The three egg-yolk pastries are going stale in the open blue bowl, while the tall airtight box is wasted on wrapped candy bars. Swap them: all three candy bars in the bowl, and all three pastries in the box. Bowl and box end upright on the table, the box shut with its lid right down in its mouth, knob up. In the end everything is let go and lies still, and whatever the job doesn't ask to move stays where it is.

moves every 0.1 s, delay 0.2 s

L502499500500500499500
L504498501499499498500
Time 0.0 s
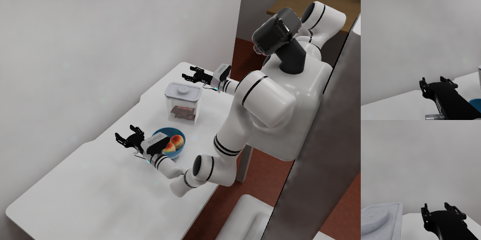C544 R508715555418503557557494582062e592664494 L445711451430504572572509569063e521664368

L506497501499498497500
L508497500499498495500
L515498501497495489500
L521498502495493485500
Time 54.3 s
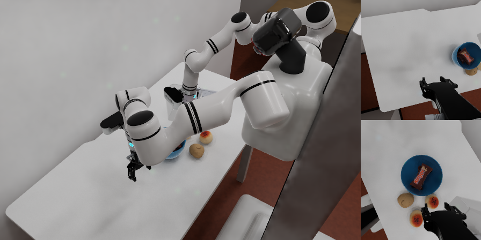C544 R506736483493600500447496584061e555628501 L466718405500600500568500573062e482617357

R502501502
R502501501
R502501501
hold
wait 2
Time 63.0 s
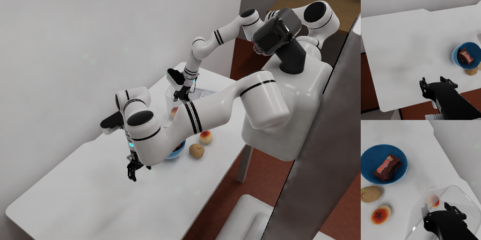C544 R500731515477597508449481584061e567627515 L466718405500600500568500573062e482617357

R505450500
R504464500
R510476489500500499500
R513479482499500498500
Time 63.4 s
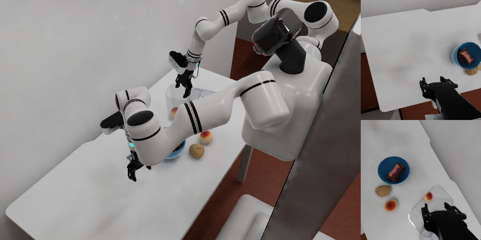C544 R502712514477597508449481584061e570615522 L466718405500600500568500573062e482617357

R523484467498499496500e503492503
R531487457498500495500e501495501
R535500451498499494500
R534509453498499494500
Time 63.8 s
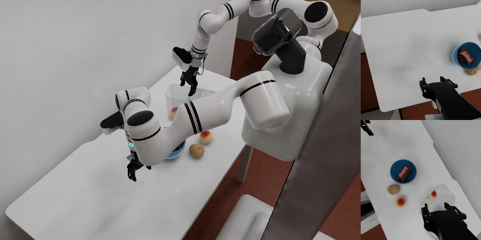C544 R511705502483598506449486585061e570612522 L466718405500600500568500573062e482617357

R533523455498499493500
R531533457498498493500
R525544465497499493500
R520552470496499494500
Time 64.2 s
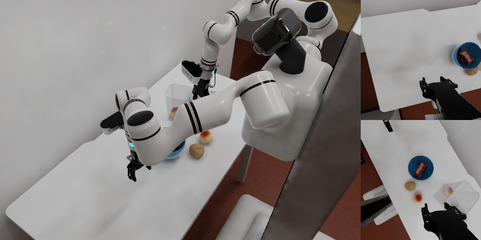C544 R523713485492600504448493585061e567616519 L466718405500600500568500573062e482617357

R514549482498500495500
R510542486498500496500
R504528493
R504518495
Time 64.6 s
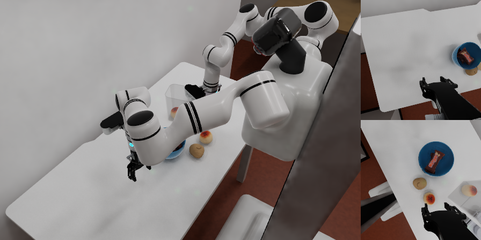C544 R528732478499600501447499585061e564627513 L466718405500600500568500573062e482617357

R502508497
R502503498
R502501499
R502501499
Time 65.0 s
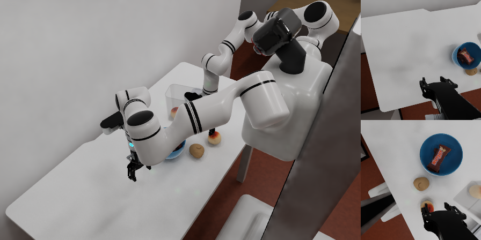C544 R529736477500600500447500585061e564631511 L466718405500600500568500573062e482617357

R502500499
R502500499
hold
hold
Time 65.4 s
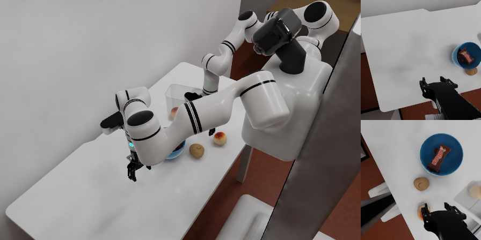C544 R529736477500600500447500585061e564631511 L466718405500600500568500573062e482617357

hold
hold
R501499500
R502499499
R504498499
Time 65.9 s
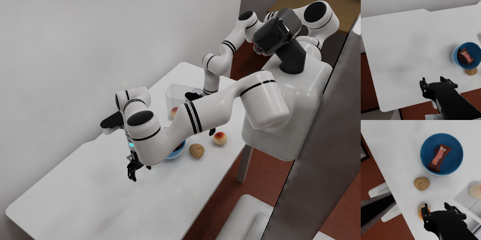C544 R529736477499600500448500585061e564631511 L466718405500600500568500573062e482617357

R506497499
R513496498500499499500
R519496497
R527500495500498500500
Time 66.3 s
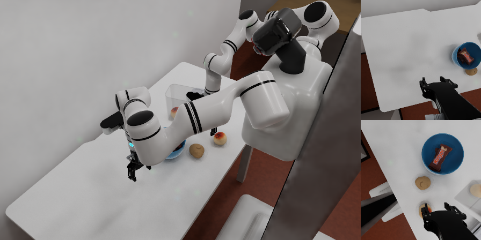C544 R532735476500600500447500585061e566631512 L466718405500600500568500573062e482617357

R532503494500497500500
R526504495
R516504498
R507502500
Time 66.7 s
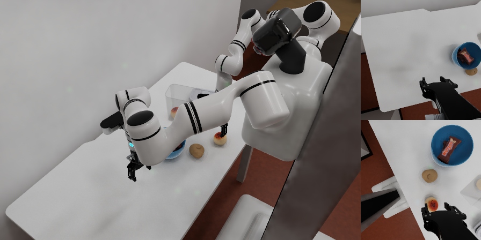C544 R543736473500600499445501583061e569631515 L466718405500600500568500573062e482617357

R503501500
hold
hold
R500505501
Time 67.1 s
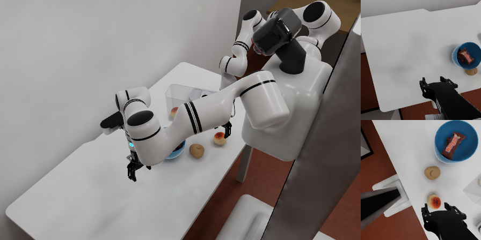C544 R545737473500600499445501583061e570633516 L466718405500600500568500573062e482617357

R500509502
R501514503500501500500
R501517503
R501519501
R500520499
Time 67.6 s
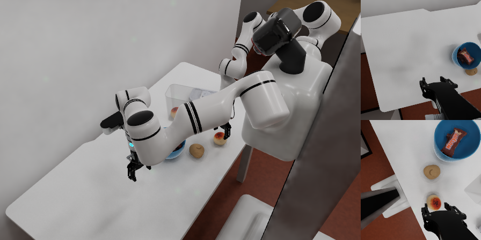C544 R545742475500600500446500584061e571635515 L466718405500600500568500573062e482617357

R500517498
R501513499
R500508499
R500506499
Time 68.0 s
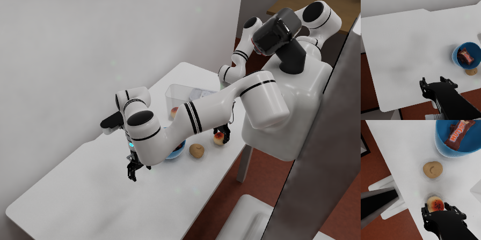C544 R545748475500600500446500584061e572638513 L466718405500600500568500573062e482617357

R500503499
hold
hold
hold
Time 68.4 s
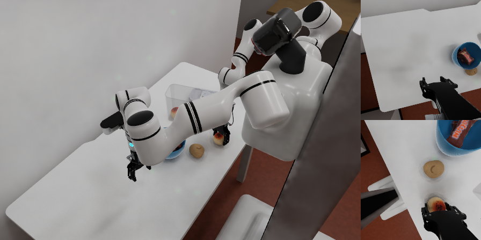C544 R545750475500600500446500584061e572640513 L466718405500600500568500573062e482617357

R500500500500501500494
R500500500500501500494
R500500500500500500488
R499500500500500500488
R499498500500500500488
